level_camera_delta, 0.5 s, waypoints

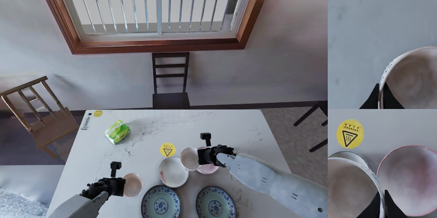R 182 771 324, -20 90 39, 97 14 17, 6. L -209 839 215, 17 90 40, 98 -13 -14, 5. Base. Camera 941, 0 78 63, 100 0 0

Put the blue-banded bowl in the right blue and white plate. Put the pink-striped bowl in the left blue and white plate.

R533503453500506499494 L529503481499504499495 B500500500
